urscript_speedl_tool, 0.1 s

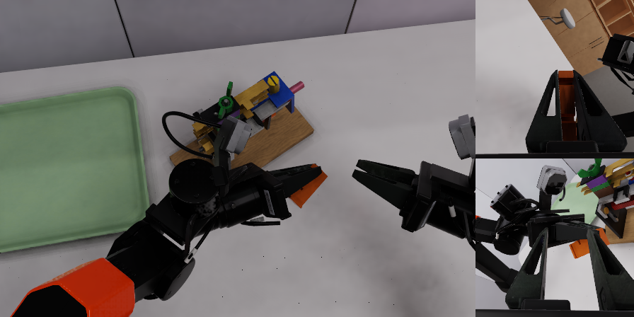R 156 656 230, -90 4 43, 33 71 63, 34. L 100 720 253, 91 11 41, 33 -78 -53, 12. Camera 912, 0 93 36, 100 0 0

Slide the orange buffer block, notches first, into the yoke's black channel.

speedl(in_tool([-0.025, -0.028, 0.072, 0.28, -0.13, 0.59]), a=5) # right
rq_move(162) # right
speedl(in_tool([0.097, 0.043, -0.086, -0.13, 0.20, -0.66]), a=5) # left
rq_move(255) # left
